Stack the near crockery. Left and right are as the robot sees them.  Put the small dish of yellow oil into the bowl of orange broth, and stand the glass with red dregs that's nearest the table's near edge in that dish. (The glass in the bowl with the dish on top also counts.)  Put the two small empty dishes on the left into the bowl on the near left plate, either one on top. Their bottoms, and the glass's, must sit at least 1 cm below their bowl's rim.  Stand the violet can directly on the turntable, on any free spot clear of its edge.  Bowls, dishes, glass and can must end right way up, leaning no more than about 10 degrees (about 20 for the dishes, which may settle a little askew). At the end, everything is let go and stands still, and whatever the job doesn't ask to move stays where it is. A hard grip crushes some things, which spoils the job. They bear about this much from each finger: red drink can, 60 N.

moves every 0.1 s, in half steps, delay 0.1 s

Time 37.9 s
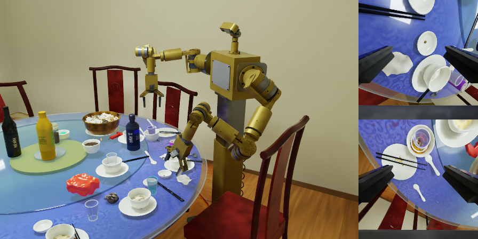C520 R456668764500600500400500491090e450601824 L491702616469588537444452567091e578653576

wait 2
L497508503500500500477
L494516506500500500477
L492520510500500500461
L494522511500500500477
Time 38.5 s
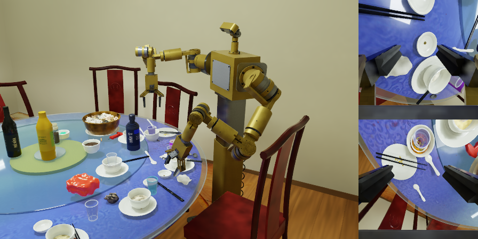C520 R456668764500600500400500491090e450601824 L490703616469588537444452567068e577654576

L498514506500500500487
L498512506500500500478
L494514506500500500478
L495514507501500498485
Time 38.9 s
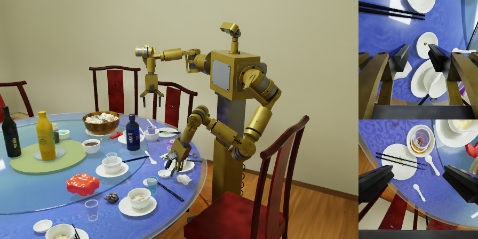C520 R456668764500600500400500491090e450601824 L489707618469588537444452567030e578655578

L498512506
L496512505
L495512507
L498508506
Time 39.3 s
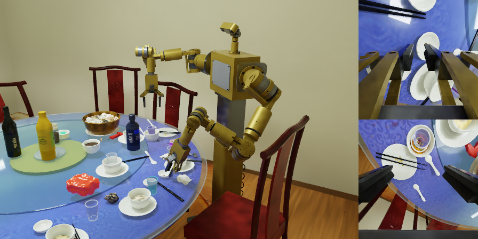C520 R456668764500600500400500491090e450601824 L488709619469588537444452567021e577656579

L499508504
L497508503
L499510504
L499508504
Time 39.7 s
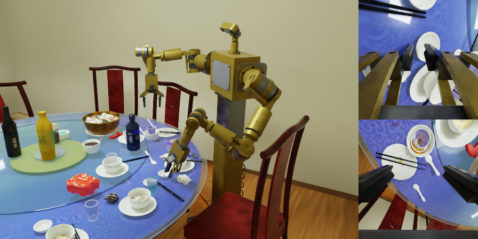C520 R456668764500600500400500491090e450601824 L487711620469588537444452567021e577656579

L499508504
L497506503500500500492
L497506503500500500492
L499506504500500500494
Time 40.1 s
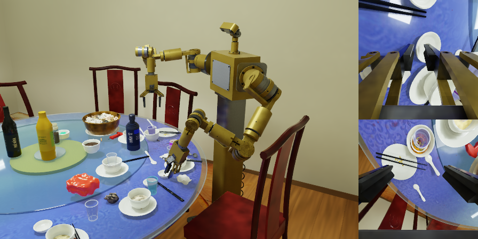C520 R456668764500600500400500491090e450601824 L487712620469588537443452567017e577657580

L499504504
L499504504
L497504503
L497504503
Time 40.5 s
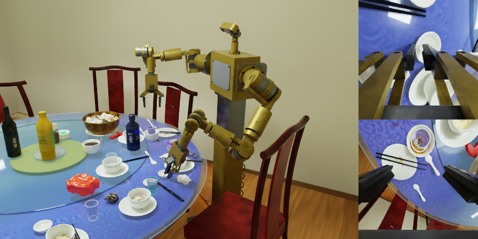C520 R456668764500600500400500491090e450601824 L486713621469588537444452567014e577657581

L499504502
L499502502
L499504502
L499504502
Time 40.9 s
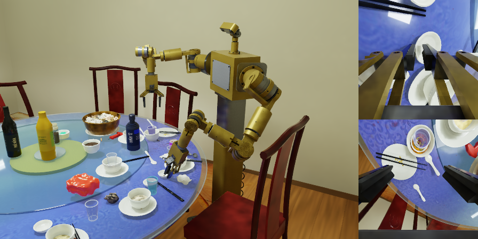C520 R456668764500600500400500491090e450601824 L486714621469588537443452567014e577657581

L499504502
L497504501
L499504502
hold
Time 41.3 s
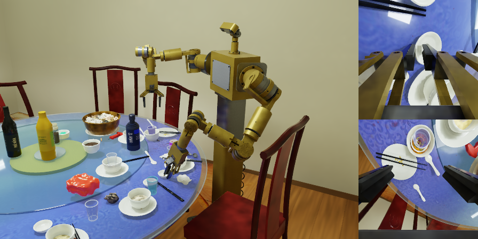C520 R456668764500600500400500491090e450601824 L486714622469588537443452567014e577658581

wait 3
L502502501502500501495
L503502499502500501495
L503502497500500500495
L501500498
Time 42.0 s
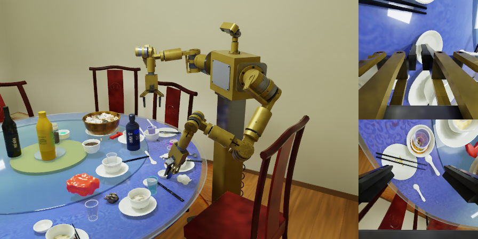C520 R456668764500600500400500491090e450601824 L486715622469588537444452567008e577658581

L503500499500500500495
L502500501500500500495
L500500500500500500495
hold
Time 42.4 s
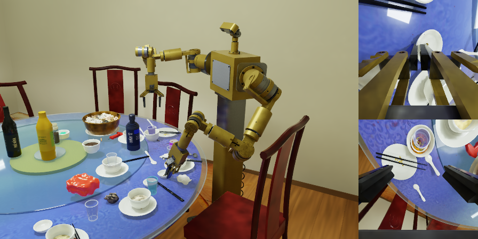C520 R456668764500600500400500491090e450601824 L486715622469587538444451567004e577658581

hold
L500500500500500500507
L500494500
L499488497
L499486497
L497484497
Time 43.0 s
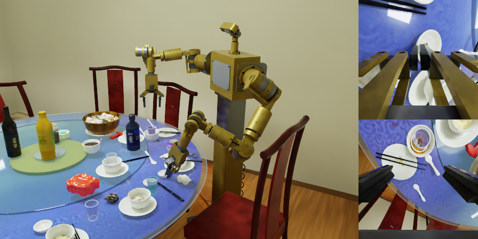C520 R456668764500600500400500491090e450601824 L486714622470588538444452567004e577658581

L499490497
L498496499
hold
hold
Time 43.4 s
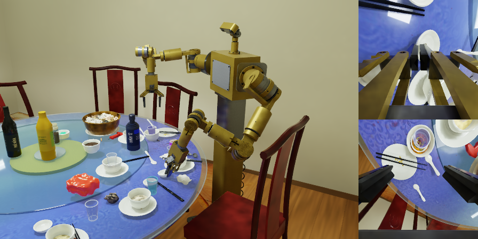C520 R456668764500600500400500491090e450601824 L486713621470588537444452567003e576657581

L499486497
L499472497
L497458497
L498452499
L503446510
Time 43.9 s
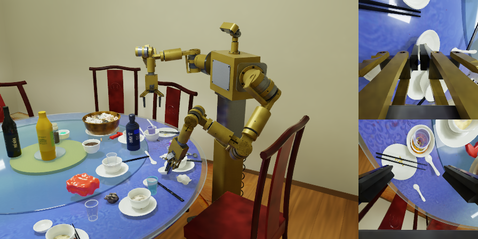C520 R456668764500600500400500491090e450601824 L487708621470588537444452567003e574655580

L510444520
L512444526
L514446526
L512456521
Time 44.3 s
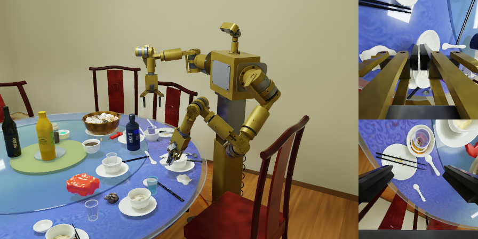C520 R456668764500600500400500491090e450601824 L489696625470588537443452567003e571652579

L507464517
L503480510
L499492504
hold
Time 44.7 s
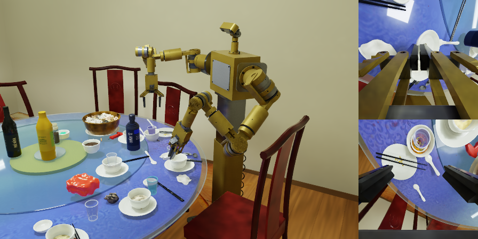C520 R456668764500600500400500491090e450601824 L491690627469588537443452567003e568651579

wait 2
L513506522497500501500e504508506
L548518574e513524517
L578524619e518536528
L575518605503504499500e514530526
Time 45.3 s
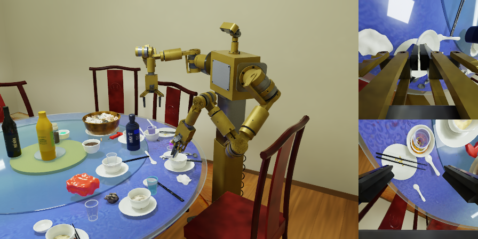C520 R456668764500600500400500491090e450601824 L494691634468588536443452567003e569653580

L539508552e506514513
L509504512
hold
hold
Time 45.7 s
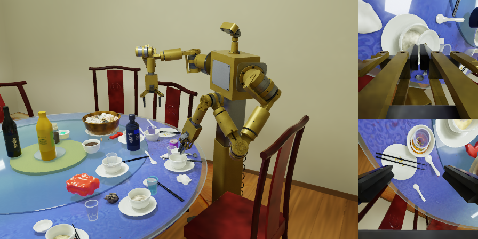C520 R456668764500600500400500491090e450601824 L503693648469587538444452567003e570656584

hold
L501510498490500492500
L501520498480500484500
L492518504478502484500
L492518504480502484500
L494518504480502484500
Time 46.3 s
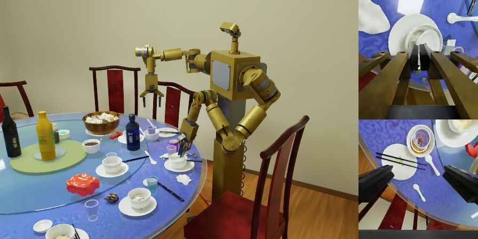C520 R456668764500600500400500491090e450601824 L504698646479594525439467572003e561652589

L495520502478502484500
L494518504485502488500
L496518505491500495500
L499520502e500512517
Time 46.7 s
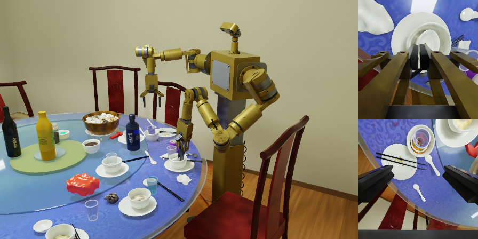C520 R456668764500600500400500491090e450601824 L503702646489598513437483576003e552649596

L501520503e507514511
L501518503
L501514498
L500506500500500500514
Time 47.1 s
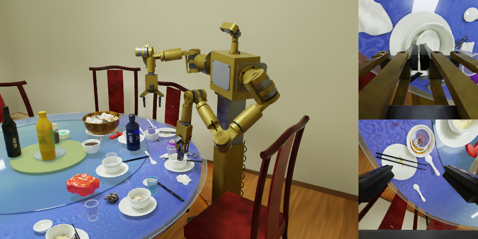C520 R456668764500600500400500491090e450601824 L503705647489599512437484576003e552651598

L499502502500500500507
L499500502500500500506
L499500502
L501476498
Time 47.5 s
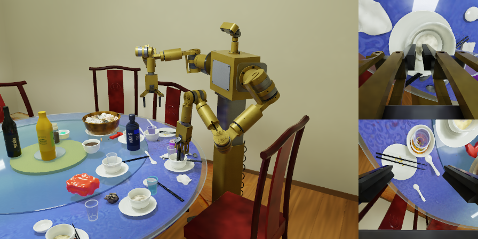C520 R456668764500600500400500491090e450601824 L503706647489599512437484576012e552650598

L504450495
L493432485500500500508
L485428476500502500508
L486454485501500503506
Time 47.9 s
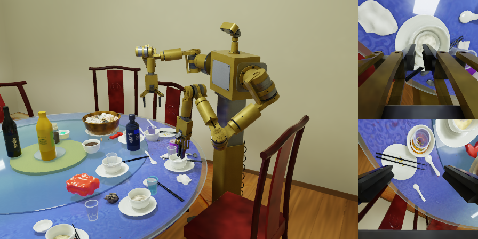C520 R456668764500600500400500491090e450601824 L504696644491599512437485576015e549647598

L493484495
hold
hold
hold
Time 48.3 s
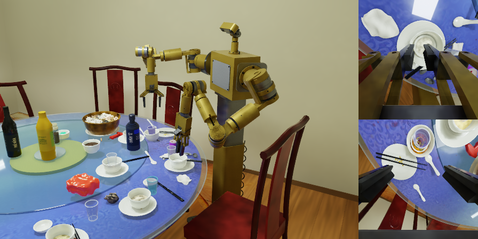C520 R456668764500600500400500491090e450601824 L502692643490599512437484576018e547644596

hold
L494504498503500499500e502500494
L481516489511498500500e516504478
L462528469519492500500e537512456
L445538440524486504500e556512437
L427544406524482509500e569512427
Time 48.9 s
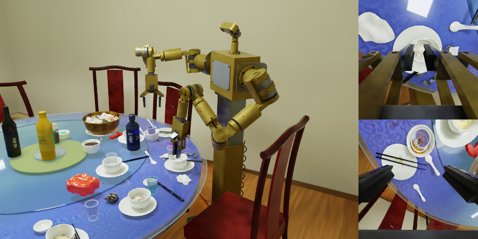C520 R456668764500600500400500491090e450601824 L496696641488597523436475573018e552645591

L420544367520478516500e578506424
L424538339514476520500e581502429
L439530325505476521500e575498438
L458522345500480517500e562494452
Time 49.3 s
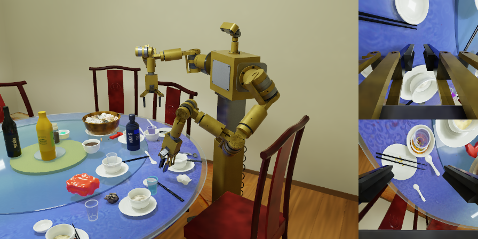C520 R456668764500600500400500491090e450601824 L478703615471590533432457559018e566646577

L481514398499488510500e540496472
L497506456499494504500e519500488
L500502487
hold
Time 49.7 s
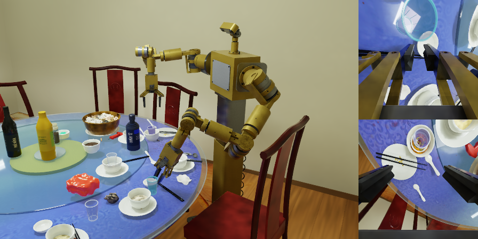C520 R456668764500600500400500491090e450601824 L474705597462588530431452554018e573646571

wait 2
L497506503502496501500
L495514509502494501500
L495518509500494500500
L495516509500494500500
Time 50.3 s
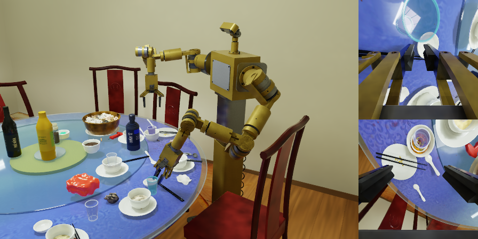C520 R456668764500600500400500491090e450601824 L473707597461587529430452552018e574647572

L497510508
L497510508500498500506
L495510507500496500506
L495512507
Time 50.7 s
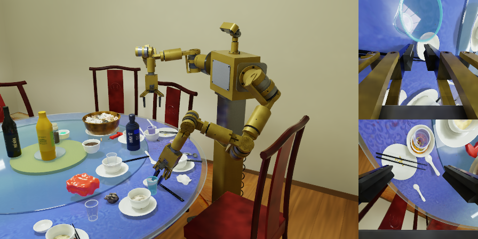C520 R456668764500600500400500491090e450601824 L472709598460587528428451550021e574648573

L496510505
L496508505
L497508503
L499508504
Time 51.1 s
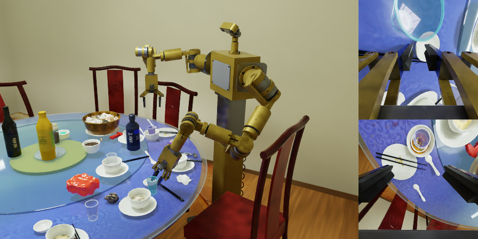C520 R456668764500600500400500491090e450601824 L471711599460587527428451549023e574649574

L499506502
L497506501500500500490
L497506503500500500490
L496504505500500500492
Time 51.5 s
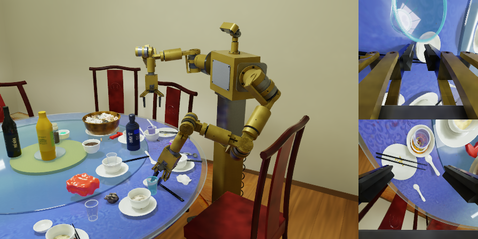C520 R456668764500600500400500491090e450601824 L471712600460587527428451549017e574649574

L497504503
L497504501
L497504501
L497504503
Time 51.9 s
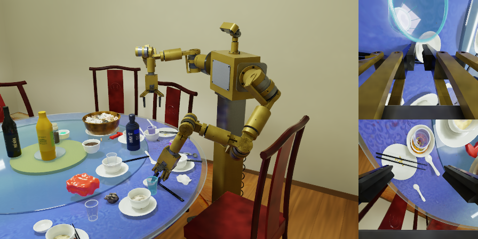C520 R456668764500600500400500491090e450601824 L470713600460587527428451549013e573650575

L497504503
L497502503
L499502502
L499504502
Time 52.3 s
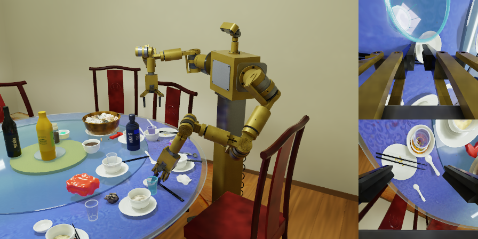C520 R456668764500600500400500491090e450601824 L470714601460587527427451549013e573650575

L497504501
L497504501
L497504501
hold
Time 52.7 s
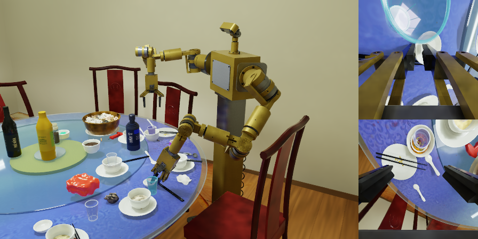C520 R456668764500600500400500491090e450601824 L470714601460587527428451549013e573650576

hold
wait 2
L502500501500500500495
L503500499499500497495
L503502499499500497495
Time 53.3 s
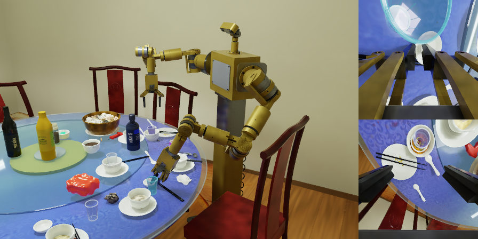C520 R456668764500600500400500491090e450601824 L470715601460588527427452549009e573650576

L502500501
L503502499500500500495
L503500499500500500495
L503500499500500500495
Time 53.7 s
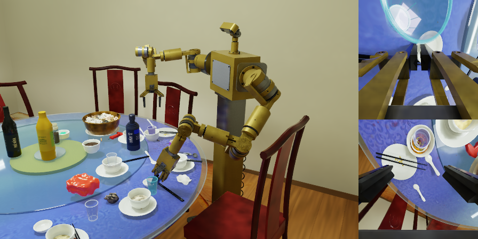C520 R456668764500600500400500491090e450601824 L470715601460588527427452549005e572650576

hold
hold
L502496501500500500507
L501490503
L501486503
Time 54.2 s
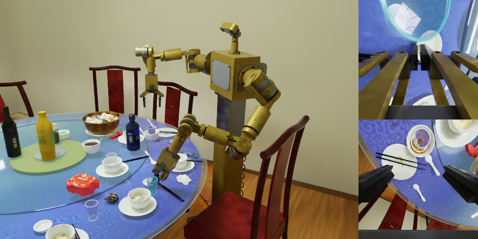C520 R456668764500600500400500491090e450601824 L470714601460588527428452549004e573650576

L501482503
L500488500
L498494499
hold
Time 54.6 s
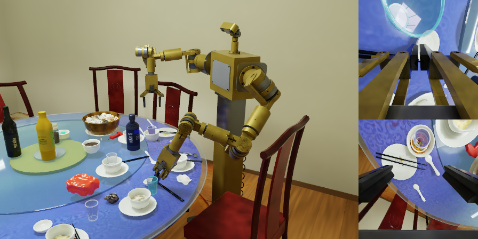C520 R456668764500600500400500491090e450601824 L471712602460588527427452549003e572649575

hold
L504486508
L505472515
L510458519
L512450519
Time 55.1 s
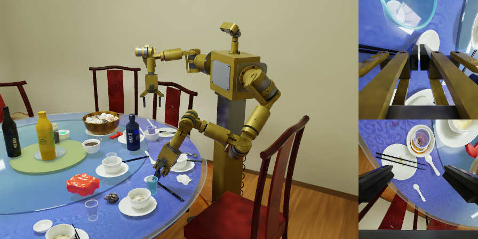C520 R456668764500600500400500491090e450601824 L472709604461588527427452549003e572649575

L520444509
L525438501
L523446495
L517456495
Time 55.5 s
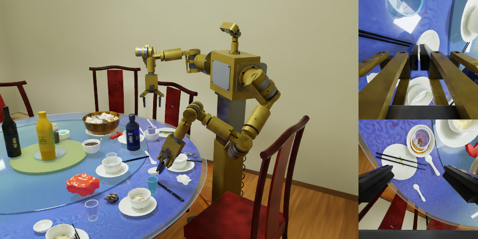C520 R456668764500600500400500491090e450601824 L477698606461588527427452550003e572646573

L510476497
L501490496
hold
hold
